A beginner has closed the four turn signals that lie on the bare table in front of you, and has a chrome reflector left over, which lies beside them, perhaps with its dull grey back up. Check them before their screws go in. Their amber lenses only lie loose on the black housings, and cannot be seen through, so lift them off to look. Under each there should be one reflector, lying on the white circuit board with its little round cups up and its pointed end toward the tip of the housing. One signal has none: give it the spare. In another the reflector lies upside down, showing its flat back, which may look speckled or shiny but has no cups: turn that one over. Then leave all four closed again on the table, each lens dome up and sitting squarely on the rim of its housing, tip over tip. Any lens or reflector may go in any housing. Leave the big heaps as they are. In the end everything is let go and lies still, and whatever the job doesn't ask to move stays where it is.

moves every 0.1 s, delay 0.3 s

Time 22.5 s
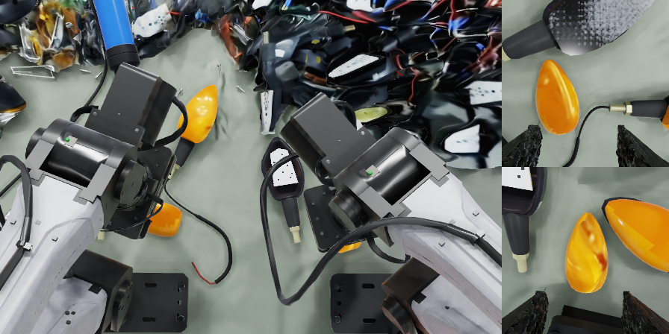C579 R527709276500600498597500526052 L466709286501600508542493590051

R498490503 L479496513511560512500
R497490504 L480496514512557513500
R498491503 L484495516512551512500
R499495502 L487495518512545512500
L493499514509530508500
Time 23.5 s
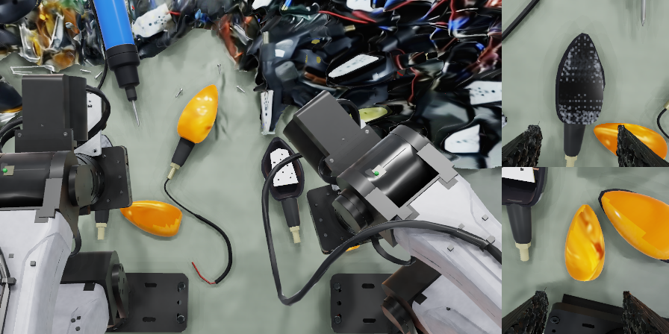C579 R527706275500600498596500526052 L452710289497598522600501509051

L500494509505502500500
L500495508505502500500
L500495507504502500500
L500495506504501499500
L501497504
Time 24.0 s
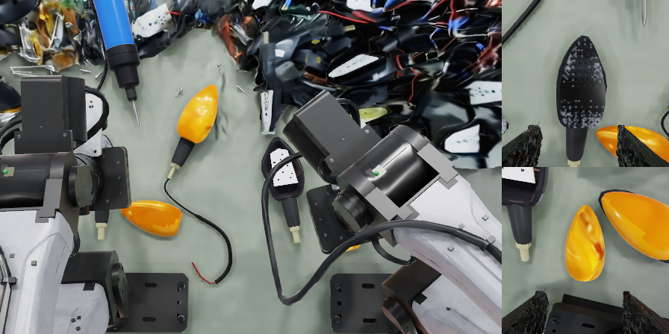C579 R527706275500600498596500526052 L452711290497597523600501507051

L501497503
L502498502
L502499501
L502499501
L502499501
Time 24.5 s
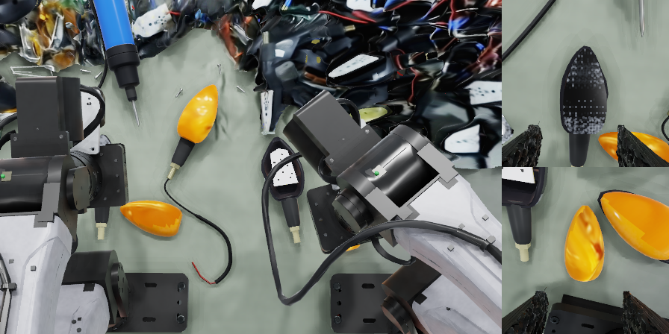C579 R527706275500600499596500526052 L451710291496596526600502506051

L502499501
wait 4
L502505505501500500500
L503512510503500500500
L503518508502500500500
L502524501499500500500
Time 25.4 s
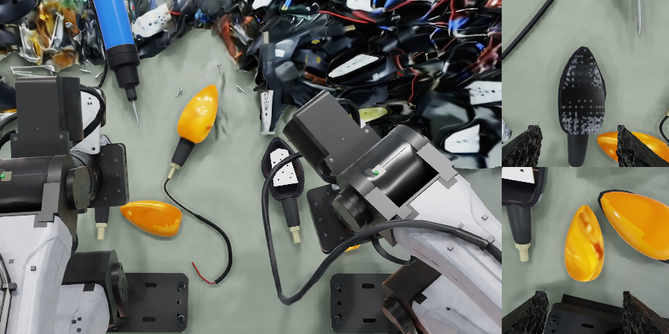C579 R527706275501600498596500526052 L452710292497596527600501506051

L500523494496500501500
L500519493496500501500
L500514493497500501500
L499511494497500501500
L499509494497499501500
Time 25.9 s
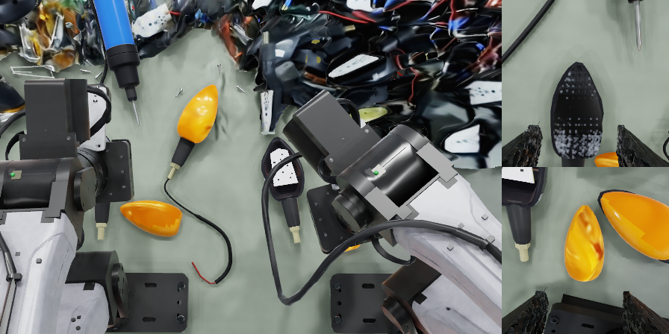C579 R527706275501600498596500526052 L452714294498595530600501505051

L499509494497499501500
L499509493496499501500
L499509493496499501500
L499508493496500501500
L499505496
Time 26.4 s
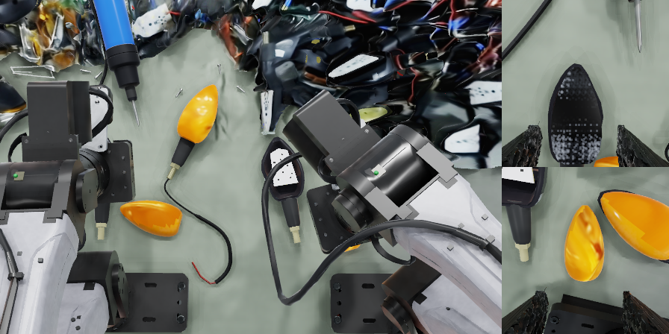C579 R527706275501600498596500526052 L453715294498595530600501505051

L499502498
hold
hold
hold
L499500499500500500472
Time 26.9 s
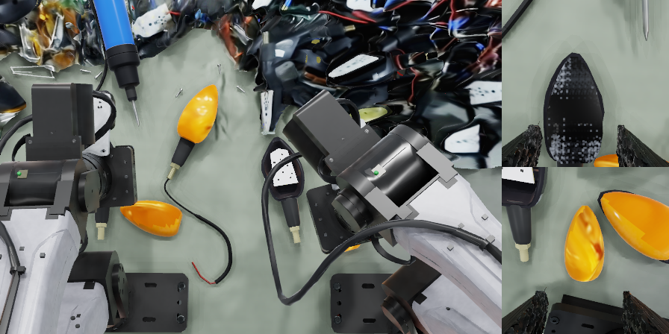C579 R527706276500600499596500526052 L453717293498596527600501505051

L499500500500500500472
L499500500500500500486
hold
hold
hold
L500500499500500500523
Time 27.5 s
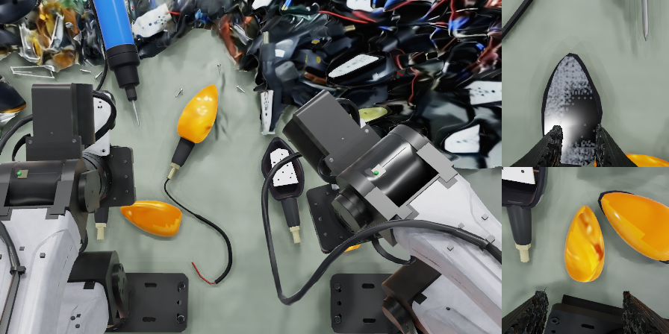C579 R527706276500600499596500526052 L453717293498596527600501505024

L499500499500499500523
L499500499500499500513
hold
hold
hold
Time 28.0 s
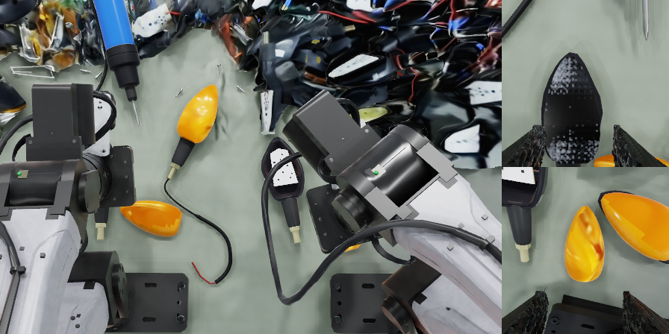C579 R527706276500600499596500526052 L453717293498596527600501505046

L497501498500498500500
L495502497500496501500
L496502497499497501500
L498501499
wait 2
L499499500501499500476
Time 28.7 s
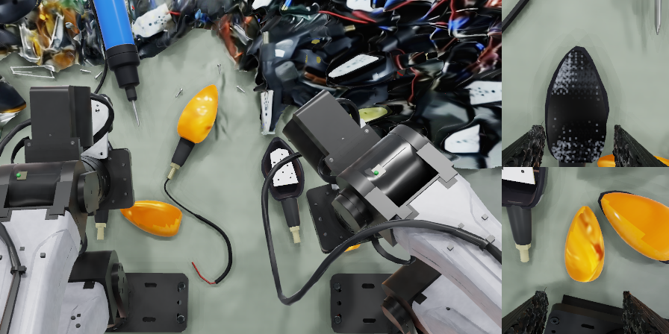C579 R527706276500600499596500526052 L452718292497597526600501507047

L499499500501499500476
L500499500500499500487
L500499500500499500493
L500499500500499500493
L500499500500500500493
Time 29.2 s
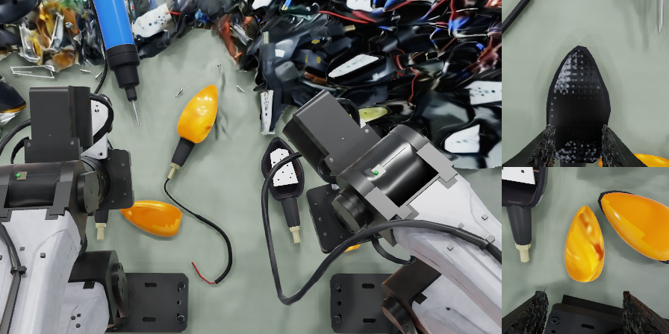C579 R527706276500600499596500526052 L452718292497597526600501507031

R500490499499501500500 L500489500
R499480499499502501500 L500480500
R490482499495513509500 L505462503501498497490
R483490494489524516500 L510448507502496493490
R475499492482534523500 L528454511502487479490
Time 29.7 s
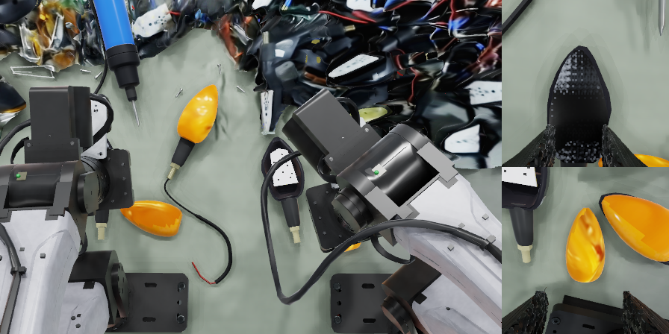C579 R527704276499600500596501526052 L452718292497597526600501508031

R465500494479539529500 L545468510501479465490
R459500501479541533500 L559482508496475454490
R457499506479541536500 L567485510493473448490
R459498508478539538500 L569480511490474445490
R461495511477538539500 L569475513488475443490
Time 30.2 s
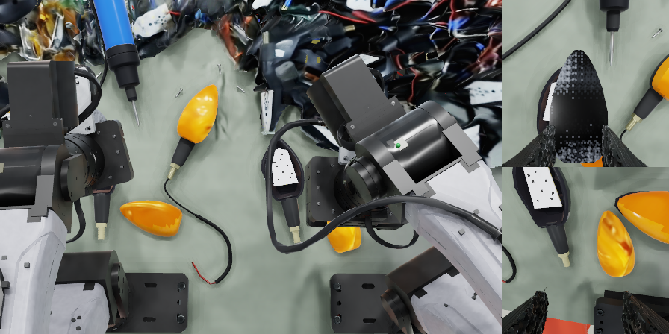C579 R520700279479597493598521492052 L457704296508594532596484523031

R465486514477535540500 L566472508482478443490
R468479518478533541500 L564467505479482443490
R474471520479530543500 L560460500475487445490
R478468519479527544500 L556456495472491446490
R485466516480523542500 L548454491470496450490
